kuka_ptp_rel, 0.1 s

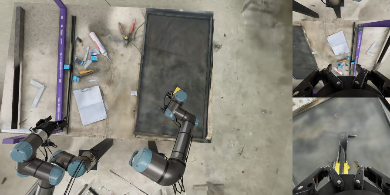R joints 63 -73 110 -128 -90 1, 538 -407 76, 0 0 -100, 47 88 0, 70. L joints 71 -127 113 -102 -82 -16, 368 337 423, 47 0 -88, 1 100 1, 88. Camera 432 -188 1393, 8 0 -100, 5 -100 0

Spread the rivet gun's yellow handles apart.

R: PTP_REL {A1 0.00, A2 -0.04, A3 0.07, A4 -0.08, A5 0.09, A6 -0.03}
R: GRIP(69.7)
